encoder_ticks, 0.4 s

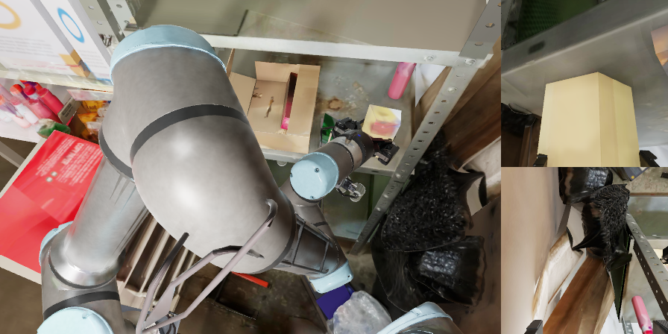R joints 44 -126 110 -94 -71 -41, 375 -373 421, 47 0 -88, 1 100 0, 88. L joints 32 -48 118 -217 -67 -14, 565 -140 68, 74 -45 -50, 51 86 0, 72. Camera 66 -5 744, 46 19 -87, 21 -97 -10
2552,613,3294,974,1246,1578,88,2417,1497,3391,-420,1282,1892,72

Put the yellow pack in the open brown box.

2552,613,3294,974,1246,1578,88,2467,1423,3420,-435,1211,2242,31
